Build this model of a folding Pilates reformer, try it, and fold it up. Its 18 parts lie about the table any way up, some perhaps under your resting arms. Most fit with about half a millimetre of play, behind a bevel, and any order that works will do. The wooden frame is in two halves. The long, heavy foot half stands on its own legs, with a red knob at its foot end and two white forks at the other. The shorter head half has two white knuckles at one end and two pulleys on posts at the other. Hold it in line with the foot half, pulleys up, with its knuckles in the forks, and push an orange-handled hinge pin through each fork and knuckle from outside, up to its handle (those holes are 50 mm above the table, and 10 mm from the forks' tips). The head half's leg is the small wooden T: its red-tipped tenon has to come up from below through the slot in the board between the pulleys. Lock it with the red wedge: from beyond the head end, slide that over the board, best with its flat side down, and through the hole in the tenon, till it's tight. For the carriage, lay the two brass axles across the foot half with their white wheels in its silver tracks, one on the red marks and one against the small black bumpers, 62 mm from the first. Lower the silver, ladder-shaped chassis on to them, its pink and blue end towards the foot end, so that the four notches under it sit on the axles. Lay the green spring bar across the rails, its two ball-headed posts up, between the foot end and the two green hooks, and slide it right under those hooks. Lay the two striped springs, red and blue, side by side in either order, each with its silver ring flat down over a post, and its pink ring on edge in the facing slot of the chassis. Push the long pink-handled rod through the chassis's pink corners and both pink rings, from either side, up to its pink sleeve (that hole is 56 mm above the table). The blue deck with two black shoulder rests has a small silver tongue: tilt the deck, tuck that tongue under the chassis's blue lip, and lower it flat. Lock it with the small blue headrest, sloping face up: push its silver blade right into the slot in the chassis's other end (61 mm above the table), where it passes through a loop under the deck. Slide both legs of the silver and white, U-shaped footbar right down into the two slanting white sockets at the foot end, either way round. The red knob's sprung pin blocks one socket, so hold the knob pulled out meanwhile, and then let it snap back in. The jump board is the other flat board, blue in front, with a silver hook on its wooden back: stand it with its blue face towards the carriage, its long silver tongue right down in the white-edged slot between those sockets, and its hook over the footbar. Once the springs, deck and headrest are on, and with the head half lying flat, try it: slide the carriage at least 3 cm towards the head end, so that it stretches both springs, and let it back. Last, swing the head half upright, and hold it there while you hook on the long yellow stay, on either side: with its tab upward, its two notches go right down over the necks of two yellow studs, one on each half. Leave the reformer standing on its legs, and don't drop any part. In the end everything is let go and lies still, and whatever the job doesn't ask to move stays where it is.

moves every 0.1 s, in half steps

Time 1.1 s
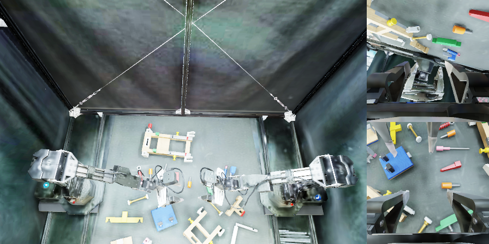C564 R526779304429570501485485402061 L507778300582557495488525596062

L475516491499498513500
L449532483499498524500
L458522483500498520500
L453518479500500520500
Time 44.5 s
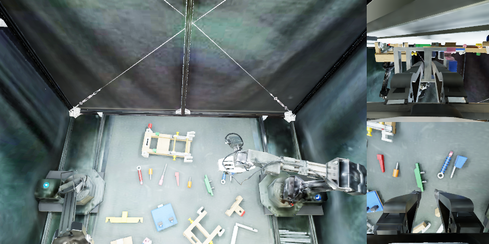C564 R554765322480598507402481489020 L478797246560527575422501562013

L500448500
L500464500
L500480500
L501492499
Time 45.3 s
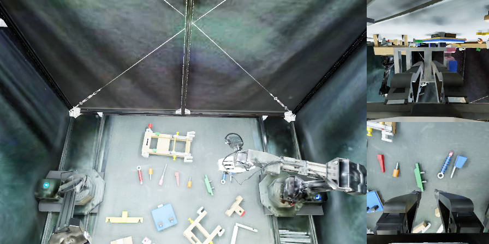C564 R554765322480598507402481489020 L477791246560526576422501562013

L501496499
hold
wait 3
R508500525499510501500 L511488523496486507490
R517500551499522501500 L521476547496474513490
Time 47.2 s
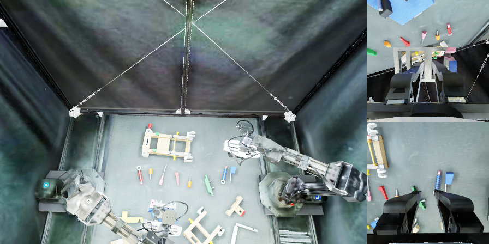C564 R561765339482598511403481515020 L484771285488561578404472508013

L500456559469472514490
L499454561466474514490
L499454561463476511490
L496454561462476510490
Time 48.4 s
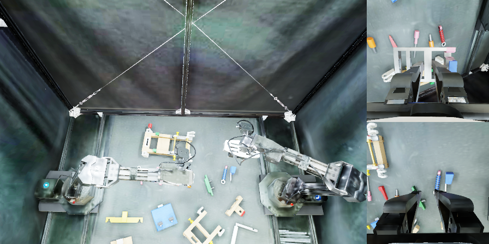C564 R561765339482598511403481515020 L490765316463590524409460507013

L532538555472492494490
L535538558470494490490
L534536551473494490490
L532536561475492489490
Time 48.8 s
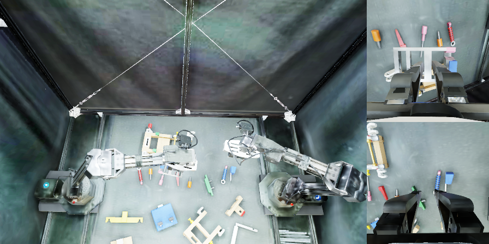C564 R561765339482598511403481515020 L494770326466594508407465510013

L532536564472494486490
L531534562475494486490
L528532568476492484490
L527528569476492482490
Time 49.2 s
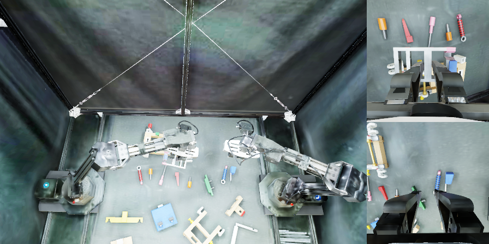C564 R561765339482598511403481515020 L497774337473596493404474512013

L527530569476494479490
L523528576479492479490
L521528578482492476490
L520526574483492477490
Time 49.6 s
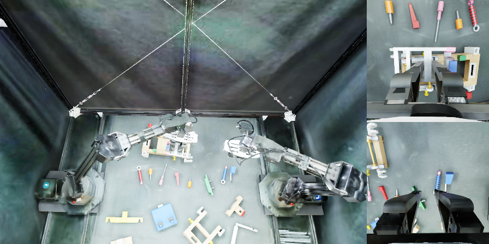C564 R561765339482598511403481515020 L499778351485597481402487512013

L517520551486494483490
L514522537492494486490
L517526528493496487490
L516528527493496487490
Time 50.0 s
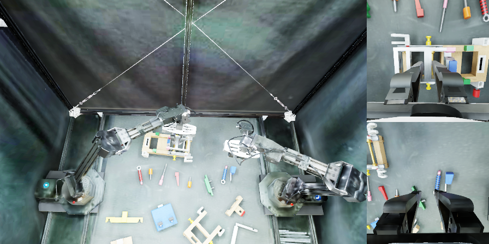C564 R561765339482598511403481515020 L500782358493597475401496510013

L511528525493496490490
L510520521494496492490
L510522510496498493490
L510524504497498494490
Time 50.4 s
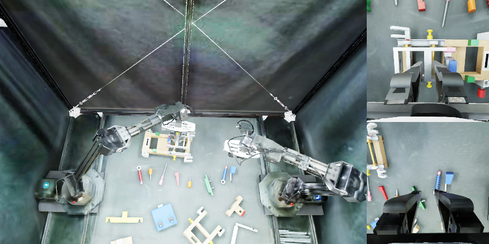C564 R561765339482598511403481515020 L500784361497597474400499509013

L508526500
L507528499
L507528499
L507524499
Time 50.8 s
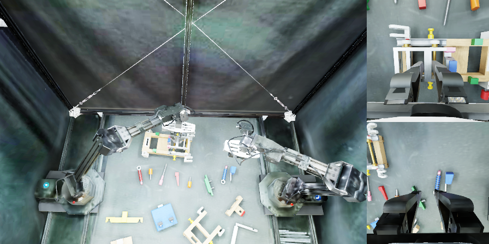C564 R561765339482598511403481515020 L501786361497597474400500509013

L507520499
L506514500
L506512500
L506510497
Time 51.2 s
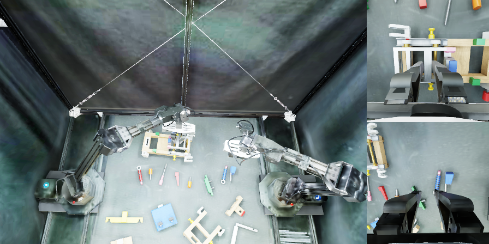C564 R561765339482598511403481515020 L501787361498596474400500509013

L504510499
L503504500
L500504500
hold
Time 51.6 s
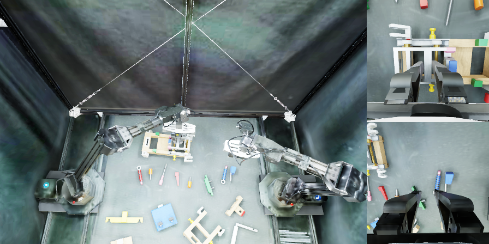C564 R561765339482598511403481515020 L501788361498596473400500509013

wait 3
L499502501
L497500503500500503490
L497502503
hold
L501500504
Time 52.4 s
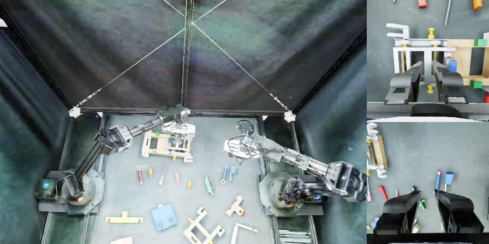C564 R561765339482598511403481515020 L501790361496596472400499509013

L503502503
L503502503
L503504503
L501506504
L499510501
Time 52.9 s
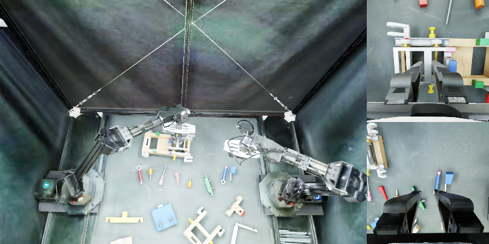C564 R561765339482598511403481515020 L501790362497596472400499508013

L499510501
L499512501
L499514501
L499512501
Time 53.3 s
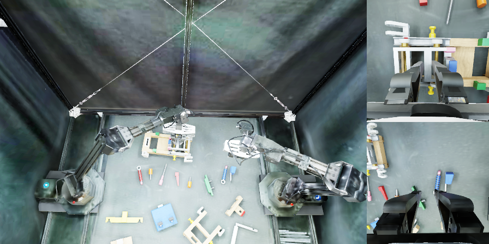C564 R561765339482598511403481515020 L501792362497596472400499508013

L499510501
L499508501
L500508500
L499508499
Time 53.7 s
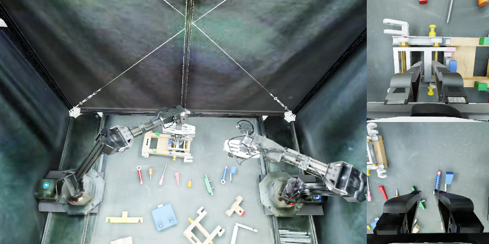C564 R561765339482598511403481515020 L501793362497596473400499508013

L499506499
L500504497
L500506497
L500508497
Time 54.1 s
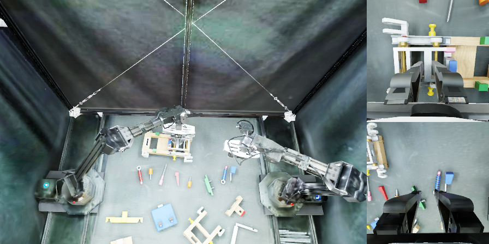C564 R561765339482598511403481515020 L501794362497596473400499508013

L500508497
L500508497
L500508497
L500510497
L500512497
L500514497
L500500500
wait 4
L501500499501500499515
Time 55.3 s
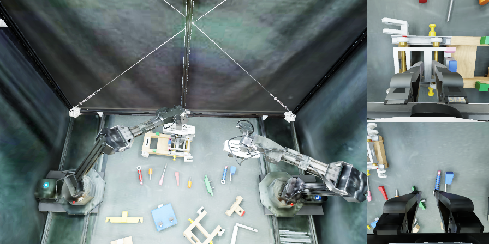C564 R561765339482598511403481515020 L501794362497596473400499508014

L500500500501500499515
L500502500500500500511
hold
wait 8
R487520484504496493500 L500490503
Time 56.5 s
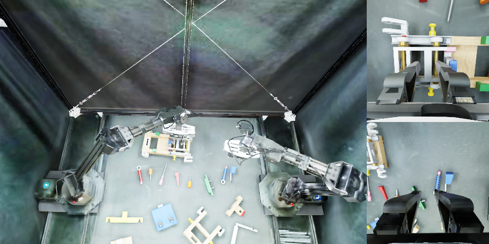C564 R561765339483598512403481516020 L501794362497596473400499508026

R475542466508492483500 L501480504
R476536467506490486500 L503482506
R476540462510486484500 L503476508
R476546459516488484500 L501466513
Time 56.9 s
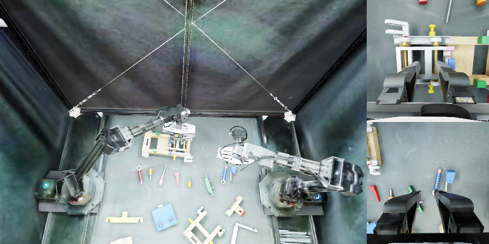C564 R557772333491598516401489511020 L501791362497596473400499509026

R470548448516482484500 L501460516
R470550445517480486510 L501464516
R473548445521480487510 L500466514
R476546445520482489506 L501470513
